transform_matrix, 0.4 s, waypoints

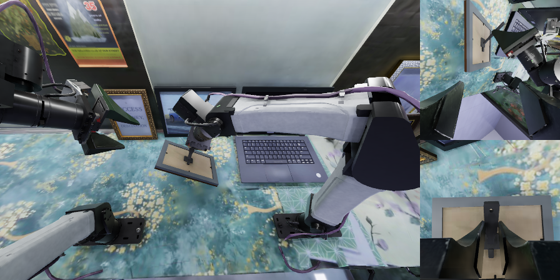R 251 56 123, 53 25 -81, -13 -92 -37, 19. L 182 216 271, 48 -52 -71, 34 -64 69, 80. Camera -72 11 555, 63 -3 -78, -3 -100 1
right matrix: 0.838 -0.131 0.530 0.251 -0.302 -0.920 0.251 0.056 0.454 -0.370 -0.810 0.123; gripper: 0.019
left matrix: 0.809 0.344 0.476 0.182 0.574 -0.635 -0.517 0.216 0.125 0.692 -0.711 0.271; gripper: 0.080

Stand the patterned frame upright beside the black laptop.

right matrix: 0.842 -0.118 0.526 0.264 -0.364 -0.845 0.393 0.075 0.398 -0.522 -0.755 0.162; gripper: 0.000
left matrix: 0.806 0.342 0.483 0.183 0.576 -0.639 -0.510 0.217 0.134 0.689 -0.712 0.268
